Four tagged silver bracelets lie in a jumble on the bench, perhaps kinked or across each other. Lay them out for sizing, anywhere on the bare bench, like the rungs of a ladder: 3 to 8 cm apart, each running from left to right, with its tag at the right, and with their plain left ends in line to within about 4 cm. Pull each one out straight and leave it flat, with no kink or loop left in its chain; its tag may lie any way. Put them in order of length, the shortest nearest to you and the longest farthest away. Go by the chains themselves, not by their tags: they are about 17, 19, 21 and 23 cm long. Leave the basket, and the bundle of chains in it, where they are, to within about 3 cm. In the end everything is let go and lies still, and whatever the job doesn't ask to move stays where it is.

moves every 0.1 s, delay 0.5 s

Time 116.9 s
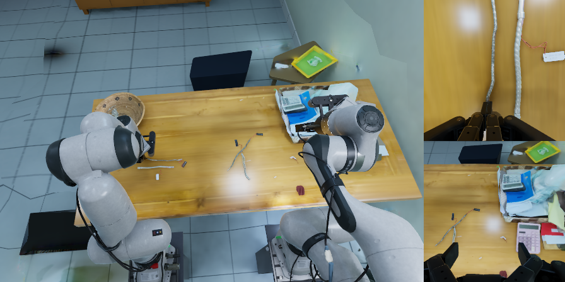C561 R591709377496588548600500507089e590660226 L405802390500600500503500400004e423645321

L493507510
L495507509
L498507509
L500507509
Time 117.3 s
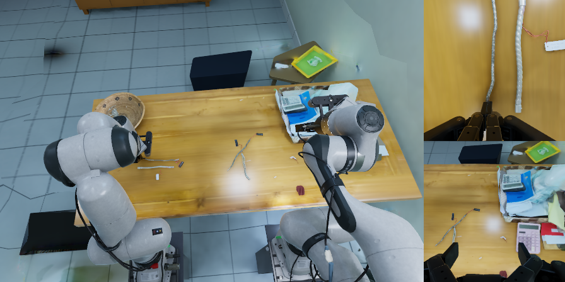C561 R591709377496588548600500507089e590660226 L401802390500600501503501400004e421646321

L502507509
L502507509
L501506507
L500505505
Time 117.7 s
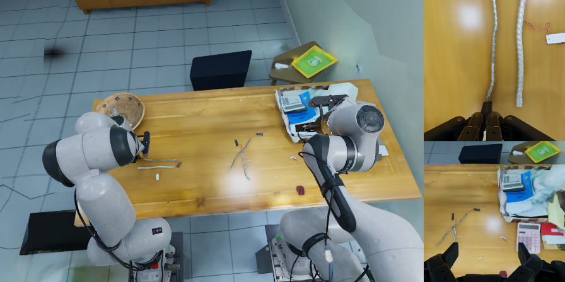C561 R591709377496588548600500507089e590660226 L399802391499600501503501400004e420646321

L500503502
hold
L500498499
L500497498
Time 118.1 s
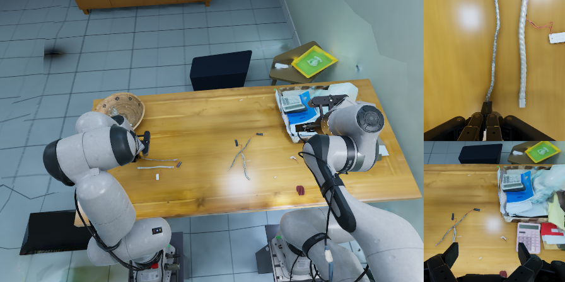C561 R591709377496588548600500507089e590660226 L399803392500600501502501400004e420647322

L500497498
L500497498
L501497498
L501497498
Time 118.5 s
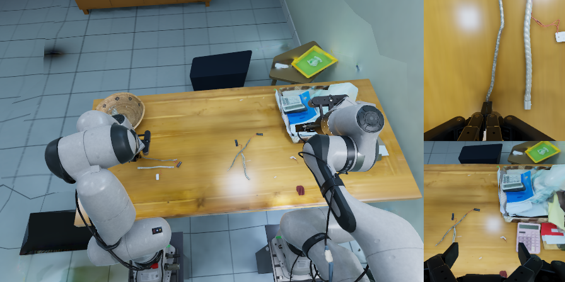C561 R591709377496588548600500507089e590660226 L399805393500600500501500400004e419648324

L501497498
L501497498
L501498498500500500520
L501498498500500500520
L501499497500500500518
L501499497500500500508
L503487497
L505474498500499500500
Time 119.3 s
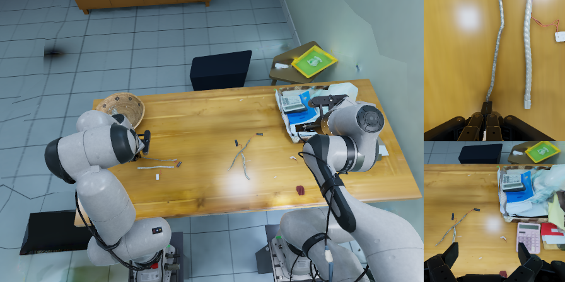C561 R591709377496588548600500507089e590660226 L399804393500600500501500400005e419648324

L516466497500496500500
L527463495500494500500
L539469492500491501500
L547476490500490501500
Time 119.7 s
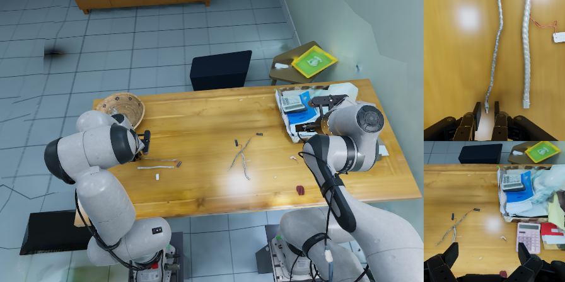C561 R591709377496588548600500507089e590660226 L399804393500600500501500400024e420647323

L548483490500490501500
L547488490500490501500
L545490490500489501500
L545491491500489501500
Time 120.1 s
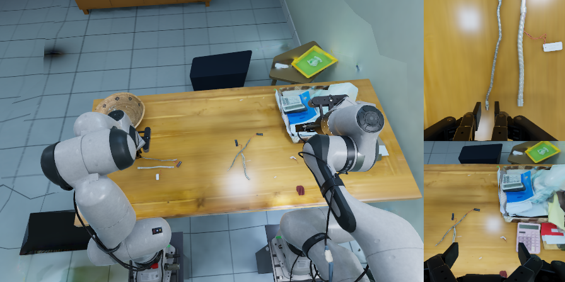C561 R591709377496588548600500507089e590660226 L402797393501600499502499400024e421644318

L546492491501488502500
L548493492501488502500
L548494492501489502500
L547496492501489502500
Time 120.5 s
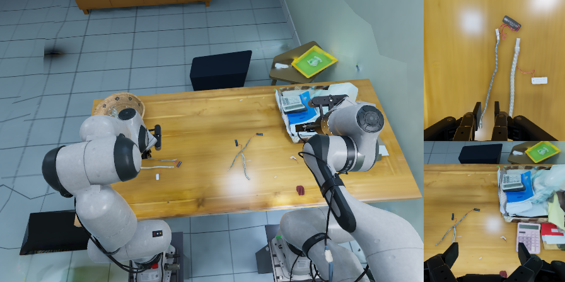C561 R591709377496588548600500507089e590660226 L416791390501600499510499401024e427639311

L546497493501489502500
L546498493501489502500
L532499497501492502500
L533499497501492502500
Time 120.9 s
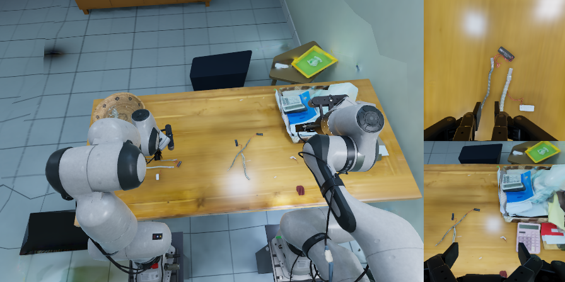C561 R591709377496588548600500507089e590660226 L432788387502600499522499402024e431637307

L535499497501491502500
L542500496501490502500
L533500497501492502500
L535500497501492501500
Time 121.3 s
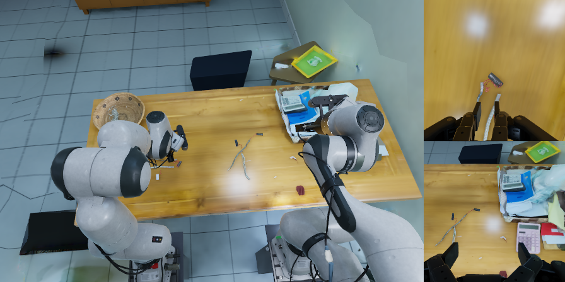C561 R591709377496588548600500507089e590660226 L446788384502600499531499405024e435637305

L537500498501491501500
L543500498501490501500
L534500500501492501500
L537500501501492502500
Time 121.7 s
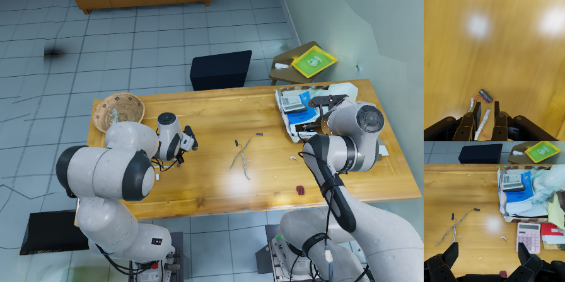C561 R591709377496588548600500507089e590660226 L455788382501600499538499407024e437637304

L540500502501491502500
L546501502501490502500
L538502504501493501500
L540505503500492501500
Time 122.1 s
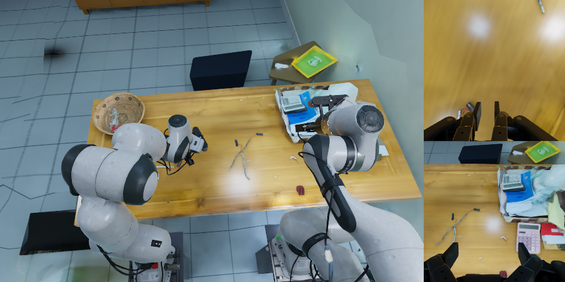C561 R591709377496588548600500507089e590660226 L467787379501600499546499411024e440636303

L542507503500491501500
L548508503500490501500
L553512502500490501500
L555515502500490501500
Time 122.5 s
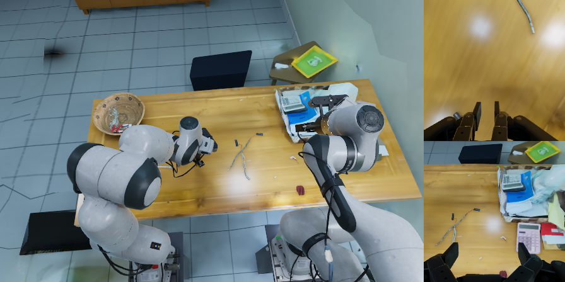C561 R591709377496588548600500507089e590660226 L478786376501600500552499415024e442637303

L552517502500490501500
L540516505500492501500
L535516506500493501500
L530516507500494501500
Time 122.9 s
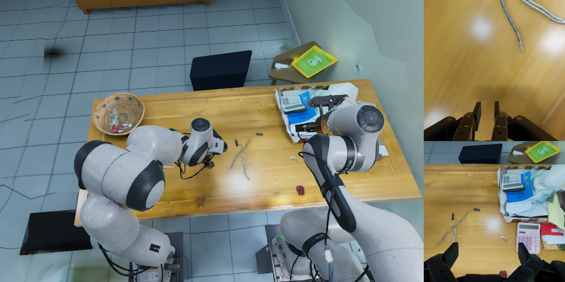C561 R591709377496588548600500507089e590660226 L489786374501600500559499419024e445637304

L528516507501494501500
L526515507501495501500
L523514507501495501500
L520513508501496501500
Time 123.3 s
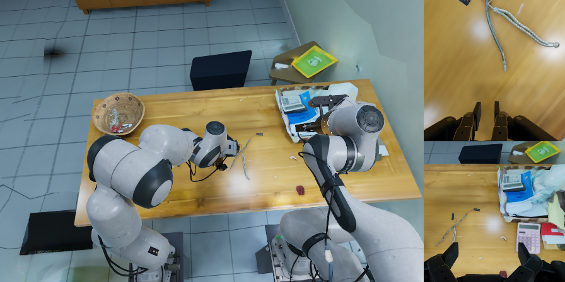C561 R591709377496588548600500507089e590660226 L501788372501600500564499423024e449639307

L518512509501496501500
L517511509501497501500
L516511509501497501500
L516511509501497501500
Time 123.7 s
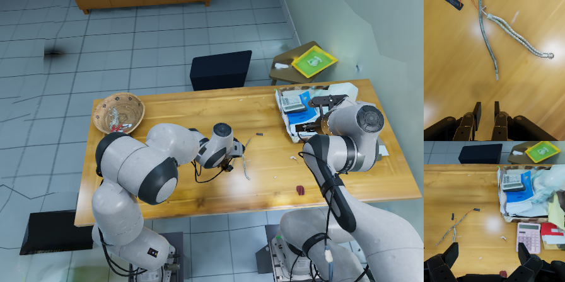C561 R591709377496588548600500507089e590660226 L507791371501600499568499427024e452641310

L513510509501497501500
L510510509
L508509509
L507508509
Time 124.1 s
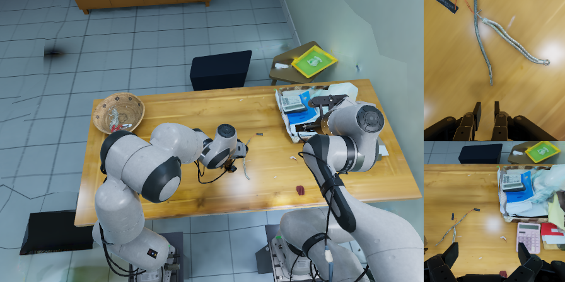C561 R591709377496588548600500507089e590660226 L511792370501600499570498429024e454643312

L506507509
L506507510
L506507508
L505506506
